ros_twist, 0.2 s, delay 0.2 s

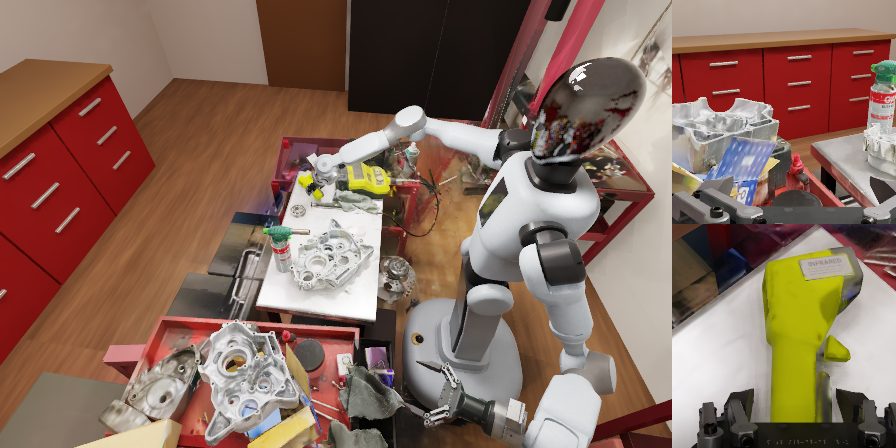R 697 -396 16, 27 -42 -87, -70 -70 13, 62. L 299 462 257, 89 -36 -27, -37 -93 -1, 102. Camera 435 730 1100, 9 -65 -75, -99 -14 0

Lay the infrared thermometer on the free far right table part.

right_twist: {linear: {x: -0.012, y: 0.013, z: 0.045}, angular: {x: 0.01, y: 0.00, z: 0.00}}
right_gripper: {position: 0.063}
left_twist: {linear: {x: 0.000, y: 0.000, z: 0.000}, angular: {x: 0.00, y: 0.00, z: 0.00}}
left_gripper: {position: 0.102}
